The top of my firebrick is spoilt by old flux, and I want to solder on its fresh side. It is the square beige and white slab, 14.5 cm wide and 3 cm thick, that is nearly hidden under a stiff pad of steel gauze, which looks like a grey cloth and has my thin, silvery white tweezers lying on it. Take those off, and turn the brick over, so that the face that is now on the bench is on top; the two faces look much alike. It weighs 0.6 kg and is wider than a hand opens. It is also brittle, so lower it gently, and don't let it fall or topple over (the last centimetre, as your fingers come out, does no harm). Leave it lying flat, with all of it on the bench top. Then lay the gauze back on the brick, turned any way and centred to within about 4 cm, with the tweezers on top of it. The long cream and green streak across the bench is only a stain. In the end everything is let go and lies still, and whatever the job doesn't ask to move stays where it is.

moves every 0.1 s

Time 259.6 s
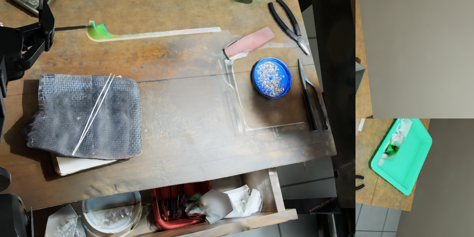C570 R613628326465558574589496545108e627623211 L476630323498526596600499502107e489626186

R493502499499497500500 L502502497498498497500
R485504499498494500500 L505503493496496494500
R468508497495486499488 L511505486493491487489e516499495
R456511496494481499488e530493519 L515508480490487482489e524499495
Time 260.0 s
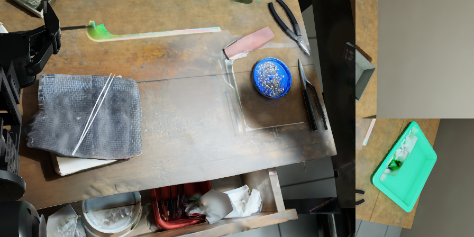C570 R605630325456561566583498556102e632622214 L478632319493535593598486513103e493626185

R450511497494478499482 L519510477488486480483
R451512497493478498489 L520509476488486479489
R450512497493478498486 L517509476488486480485e498497492
R449511497493478498490 L516511476488486480490e496497491
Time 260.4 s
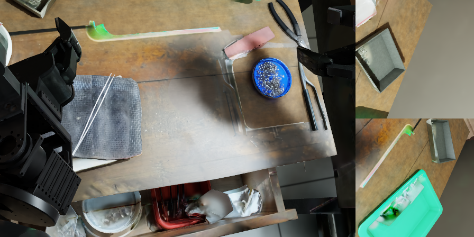C570 R587635323442567547565503576087e641620225 L486636311488551585586463534087e498625184

R449512497493478499485 L516512476488486481485
R450511498493478499490 L519513475488486480490
R451510498494478498486 L520512476488486479485e501496489
R452509498494479498490 L521513477488486480490e498496490
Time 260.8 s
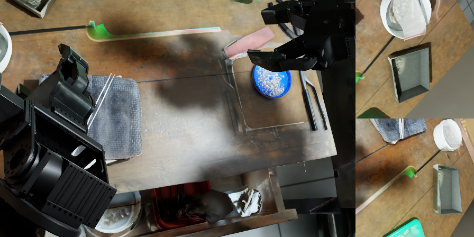C570 R564641320433572516535512593068e642617246 L493641300489570571559448561068e500624180

R452510498494479499485 L521512477488487481485
R451510499494478499489 L523512475488487479490
R451510499494478498485 L522511476488486479485e501496490
R450510499494478498490 L522511476488486479490e498496491
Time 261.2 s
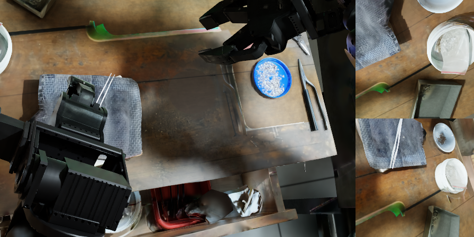C570 R545646318433574488506521598051e634613264 L501646290499583556528446580052e501622176

R450510499493478499485 L523510476488486479485
R451510500493478499490 L523510475487486479490
R451510500494479498486 L522509476488486479485e500497493
R452510500494479498490 L521508478489486480490e497497493
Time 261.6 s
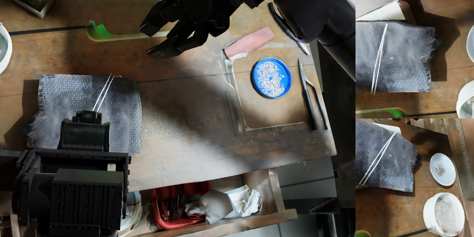C570 R525650316442572461476531592036e618608279 L509650280515589543494458590036e503621173

R465507501496485499491 L516506483491491485491
R477504503498491499495 L511504489494494490495
R490502502499495499500 L504502495498497496500
R496500501 L502500498e491501500
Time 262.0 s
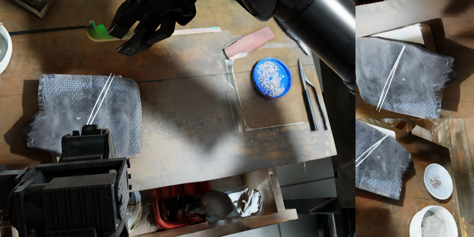C570 R517652316449571452466534587029e606604285 L513652276522590538483465592029e504620172

Le489502501
L501499501
hold
hold
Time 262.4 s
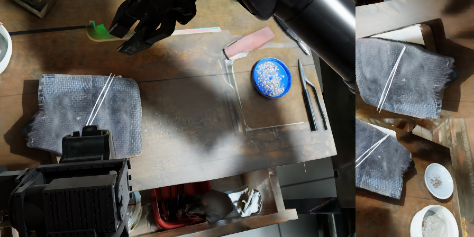C570 R517652316449571452466534587029e606604285 L513652276522590538483465592029e501620172

hold
R496504497 L501504499
R492509495500501500500 L501510498
R482522489 L500524494499501500500e474498495
R476532485499502500500 L500534492499502500500e464497494
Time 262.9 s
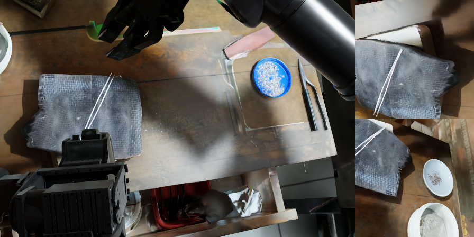C570 R512657314448571453467534588029e603605284 L513658276523589539483464592029e497620170

R477534483499502500500 L499535492498503501500
R483531487e488503496 L499532492
R490524492e494499500 L498525495e477498500
R497518497 L497521497e474499504
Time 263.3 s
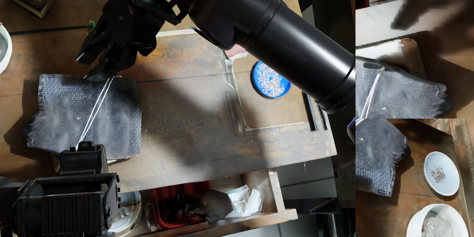C570 R506668310447571453468534588029e598607281 L513669274523590538484465592029e488619169

R499512500 L499514500
R500511500 L500511499
R500508500 L500507499e487499503
R500505499 L500505499e484499504
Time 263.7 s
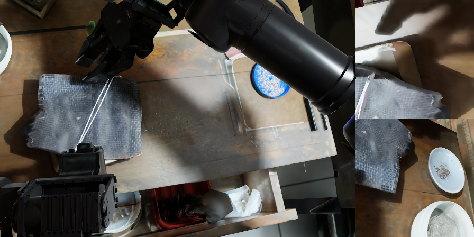C570 R506672310447571453468534588029e596607281 L513673274523590537485465593029e483619170

R500503499e503496504 L500502500
R500502499e504496504
R503501502
R501500501
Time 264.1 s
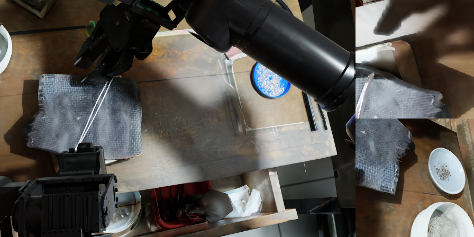C570 R506672309448571453467534588029e597606282 L513673274523590537485465593029e481619171

R501501501
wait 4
R500501500 L500501500
R500502500 L500503500
R500503500 L500503499
R500503500 L500503499e491499502
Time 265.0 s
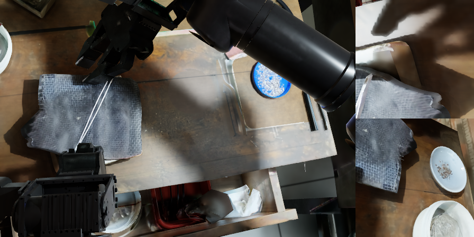C570 R506673310447571453468534588029e597606282 L513673274523590538485465592029e481619171

R500502499 L500503499e491499502
Re502497503 L500502499
Re502497503 L500502499
R502502500 L500502498
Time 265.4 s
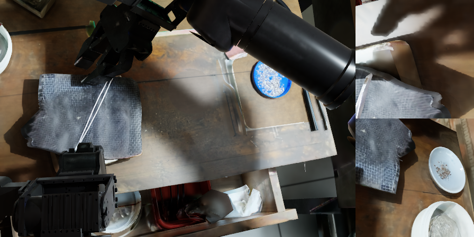C570 R506673309447571453468534588029e597605283 L513673274523590538485465592029e479619172

R501502501 L500502498
L500502498
L500502499
L500502499
R501500500 L500501499
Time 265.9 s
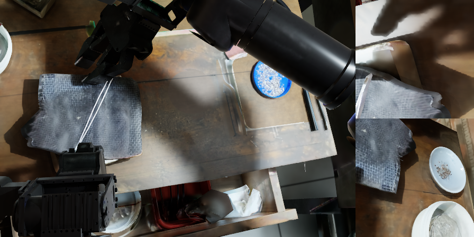C570 R506673310447571453467534588029e597605283 L513674274523590538485465592029e479619172

R501499500 L500500499
R500497499 L500497500
R500495499 L500494502
R499495495 L500494507e494503508
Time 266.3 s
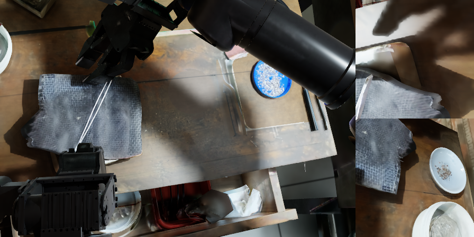C570 R506672309448571453468534588029e598605283 L513673274523590536485466593029e479619173

R499496493 L500494513e494504512
R499497491e509497503 L500496513
R499498491e508497504 L500497512
R500499493 L500497509502500499500
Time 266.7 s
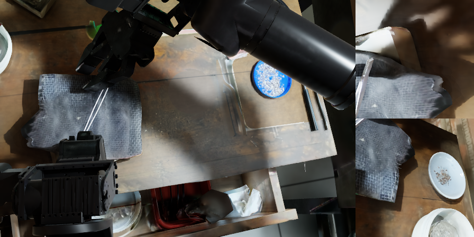C570 R506671307447571454468534589029e600605283 L513672278524590537485466593029e478621177

R498499494499500500500 L499496507
R498498493 L498495505
R498497493 L497494505
R498491494 L497489506e493500505
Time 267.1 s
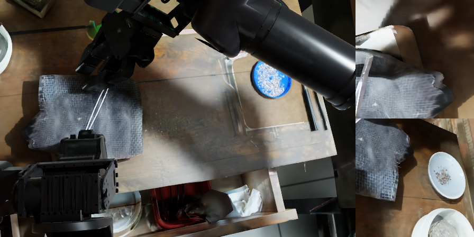C570 R506671306448572454469534589029e602605283 L513672278525590536485467593029e477621178

R499487495e507493507 L498483507502500501500e492501507
R509487500498504501500e519496504 L505483513503506501500
R519490505499509501500 L511485519503511500500
R530495509498515501500 L515491526503515500500
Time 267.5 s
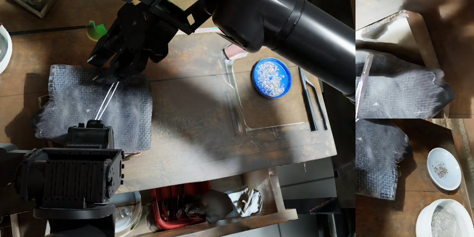C570 R510667309444572459476534591029e608604284 L515668281528590534493467594029e474622182

R535498511498518501500 L519494530503518501500
R538500511498519501500 L519495532503520501500
R538500509497519501500 L519495533503520500500e485503550
R537499509497519502500 L519495533503520501500e486500552
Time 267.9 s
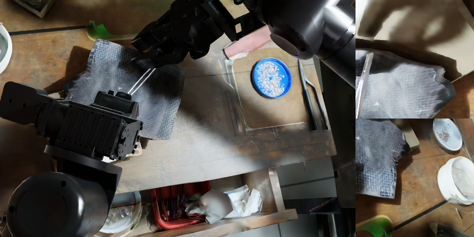C570 R526667318435572477503533594029e624608278 L524668290537590524519467592029e469624198

R536499508497518502500 L519495534503520501500
R536500508497518502500 L521494533503520500500
R535500509497519502500 L521494533503519500500
R534502509497518502500 L521495532503519500500e497489553
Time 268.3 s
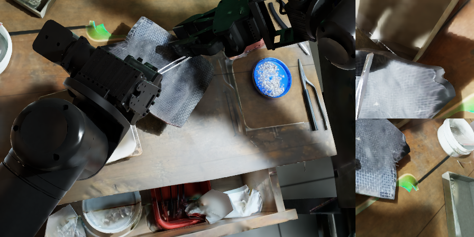C570 R545667328430571499533533588029e636611267 L534668301543590512548467581029e468623220

R533503509498518502500 L521497531503519499500e498485554
R530508508498517502500e507512471 L520503531503518500500
R528512506498516502500e502512472 L521509529502517500500
R523515505498514502500 L520511525501516500500
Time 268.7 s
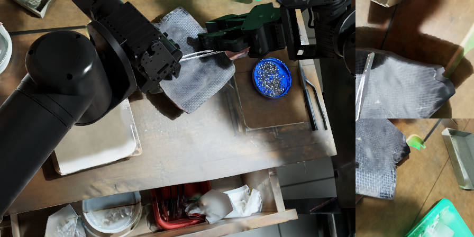C570 R559671334432571516554534577029e639615257 L541672311545589502567465566029e470617239

R518514504499513502500 L517511524501514500500e514479544
R510510502499509502500 L513507518502509500500e508481534
R503506498498505502500 L508504513502506501500
R497501498499501502500 L507500505501504499500
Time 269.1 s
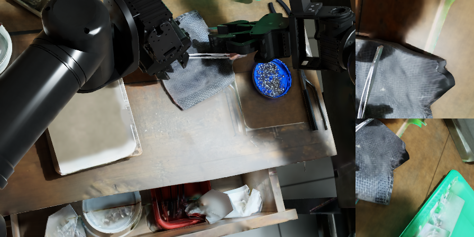C570 R565676335434571524562535570029e640617252 L545675317545589497574464557029e473612250

R497499499 L503499502
R496498499
R496498499 L501498500
R496498499 L502498500
R496498499 L502498500
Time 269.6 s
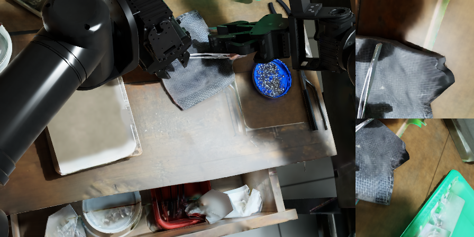C570 R565676335433571524562535570029e640617251 L545675318545589497574464557029e473611251

R497498500 L502499500
R498498501
hold
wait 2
R504493499 L499493497
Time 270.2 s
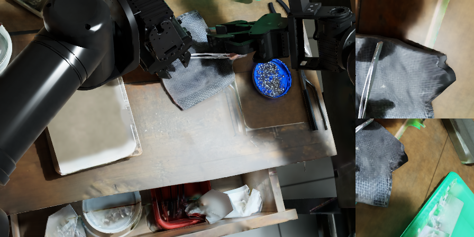C570 R564675335433570523562535570029e640616251 L546675318545589497575464556029e473611251

R507486498 L498487494500500501500
R512477496502500499500 L494479487501501502500
R514471493503499499500 L491473482503503502500
R504480487508494498500 L484481480510511504500e467491490
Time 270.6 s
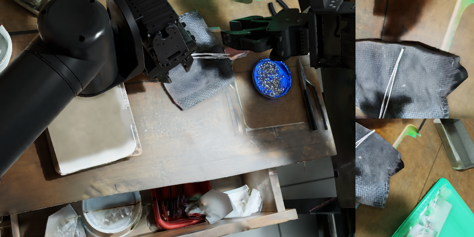C570 R567666333433570524561533572029e644615250 L544667313543590498577465553029e469612247

R494493482512490497500 L478492480516518507500e463486492
R486503475512487497500 L472500480519521510500
R485505476513487497500 L474501480520522509500
R484505477514486497500 L472502481520523509500
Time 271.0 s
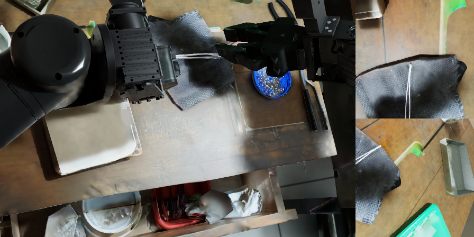C570 R564664327432567528550515585029e651612245 L534665306533594512592465520029e455607243

R483506476513486497500 L471502480520523509500
R484506477513486497500 L470502482520523509500
R483505477514486497500 L470502481520523509500
R484505478514486497504 L470502482520523509504
